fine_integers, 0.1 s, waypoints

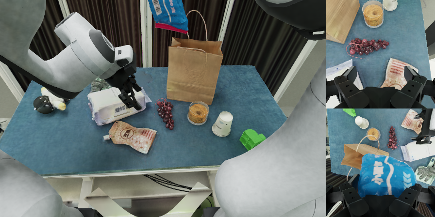R 535 -42 478, 2 -17 -99, -15 97 -17, 77. L 387 43 164, 4 -50 -87, -100 -8 0, 85. Camera -132 -22 692, 67 -3 -75, -2 -100 2
53500,-4235,47817,-2306,31169,-2714,7652,38694,4316,16416,20118,-18512,5348,8494

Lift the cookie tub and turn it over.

53846,-5978,47500,-1679,31040,-2336,7700,39206,2353,15770,20224,-18484,5342,8493
